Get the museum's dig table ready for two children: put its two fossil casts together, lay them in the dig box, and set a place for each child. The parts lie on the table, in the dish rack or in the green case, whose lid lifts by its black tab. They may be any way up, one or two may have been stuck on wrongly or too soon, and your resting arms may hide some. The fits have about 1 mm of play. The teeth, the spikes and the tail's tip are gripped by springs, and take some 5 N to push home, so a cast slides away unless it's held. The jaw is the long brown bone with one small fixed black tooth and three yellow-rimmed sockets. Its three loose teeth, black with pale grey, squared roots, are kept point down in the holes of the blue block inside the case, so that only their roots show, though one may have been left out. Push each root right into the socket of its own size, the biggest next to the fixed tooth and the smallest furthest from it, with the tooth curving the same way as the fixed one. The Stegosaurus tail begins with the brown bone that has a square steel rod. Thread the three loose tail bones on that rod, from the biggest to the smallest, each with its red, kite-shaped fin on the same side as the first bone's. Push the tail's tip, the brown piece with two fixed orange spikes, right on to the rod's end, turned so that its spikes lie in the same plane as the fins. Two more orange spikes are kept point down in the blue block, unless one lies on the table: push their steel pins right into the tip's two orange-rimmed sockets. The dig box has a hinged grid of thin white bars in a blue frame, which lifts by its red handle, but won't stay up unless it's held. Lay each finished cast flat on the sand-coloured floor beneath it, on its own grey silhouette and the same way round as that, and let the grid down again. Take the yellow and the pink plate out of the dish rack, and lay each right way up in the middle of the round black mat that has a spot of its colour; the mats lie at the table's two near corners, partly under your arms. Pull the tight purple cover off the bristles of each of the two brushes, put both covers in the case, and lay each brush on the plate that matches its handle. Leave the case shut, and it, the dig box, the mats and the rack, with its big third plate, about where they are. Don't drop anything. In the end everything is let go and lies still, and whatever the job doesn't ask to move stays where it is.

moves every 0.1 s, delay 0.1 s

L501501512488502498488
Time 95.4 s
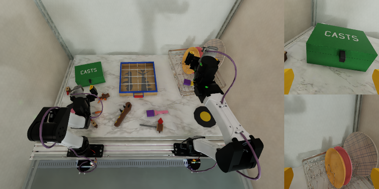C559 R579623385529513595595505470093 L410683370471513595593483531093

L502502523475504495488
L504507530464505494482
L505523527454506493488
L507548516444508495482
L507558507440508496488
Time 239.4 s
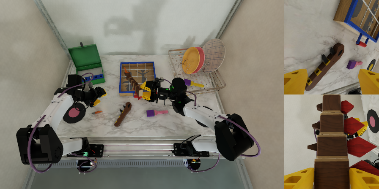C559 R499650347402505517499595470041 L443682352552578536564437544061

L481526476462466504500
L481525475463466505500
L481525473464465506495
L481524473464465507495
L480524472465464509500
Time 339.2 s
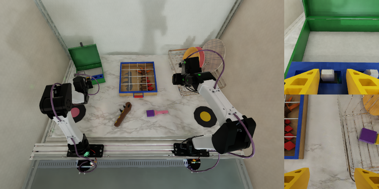C559 R559663376495580560600502505053 L399699402474537589596499528031

L500495507502502500500
L497499505500500501500
L498498505
L498498505
L498498505
L498498505
L499498505
L499498505
L499498505
L499498505
L499498505
L499499504
L499498502
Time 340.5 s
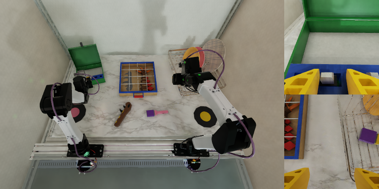C559 R559663376495580560600502505053 L399699403474537589596499528031

L499498501
hold
hold
hold
hold
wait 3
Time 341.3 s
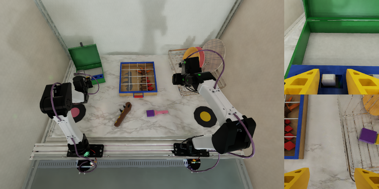C559 R559663376495580560600502505053 L399699403474537589596499529031

hold
L501499500500500500494
L501500500500500500494
L501500500500500499488
L501500500500500499488
L501500500500500499488
L502500500500500499491
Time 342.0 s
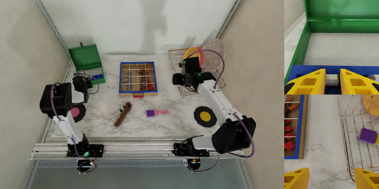C559 R559663376495580560600502505053 L398699403473537589596500529015

L502500500501500499492
L502500500501500499495
L502500500500500499495
L502500500500500499504
hold
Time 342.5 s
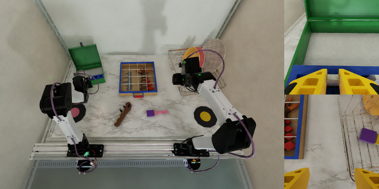C559 R559663376495580560600502505053 L398699403473537589596500529013

hold
L502500500
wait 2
L504481501501500499500
L506462501503500498500
L505448500503500498500
L505436500504500499500
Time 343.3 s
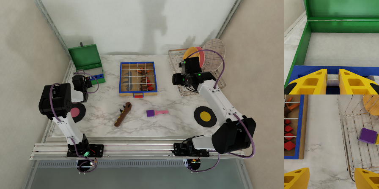C559 R559663376495580560600502505053 L398696403473539588596499529014

L511445491499497495500
L517460482493494490500
L526486466483489483500
L529505455476485478500
L529519445471481475500
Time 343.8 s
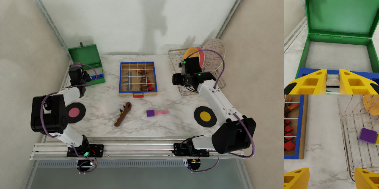C559 R559663376495580560600502505053 L405680398475547585594491533014

L528525438468478474500
L531526434466478473500
L535524432466478472500
L536523431465478472500
L538524431465477471500
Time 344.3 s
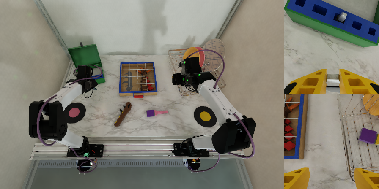C559 R559663376495580560600502505053 L418689379482583553579480558014

L539521432465477471500
L541521433465478471500
L542525427462478471500
L543527422460478471500
L542523425461478472500
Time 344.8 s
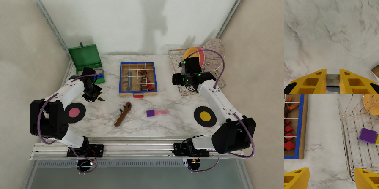C559 R559663376495580560600502505053 L431695359505598517554483583014

L541521426461478472500
L535526443470482476500
L528531460478485480500
L518534474486490487500
L512534487493494492500
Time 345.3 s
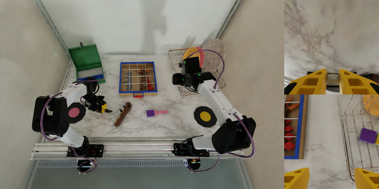C559 R559663376495580560600502505053 L443705340532594488532501595014

L508525494497497495500
L505519495498498496500
L504513494498499497500
L503510491497499497500
L503508489496500498500
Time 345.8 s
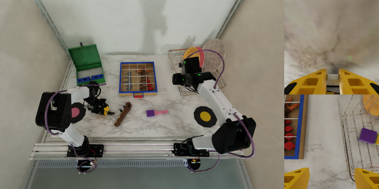C559 R559663376495580560600502505053 L445712341536593489529500596014

L503507488496501498500
L502506487495500498500
L502506487495499498500
L500503493497500500500
L499500499500501502500
L499501499
L498501499
L498501499
L498500499
L498501498
L498501498
L498501498
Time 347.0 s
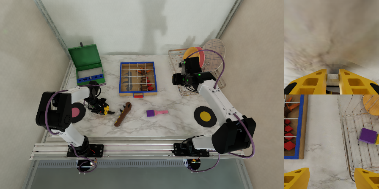C559 R559663376495580560600502505053 L445713341536593490529499596014

L498501498
L498501498
L498501498
L498501498
L498501498
L499500498
L499500498
L500500498
L500500498499501500518
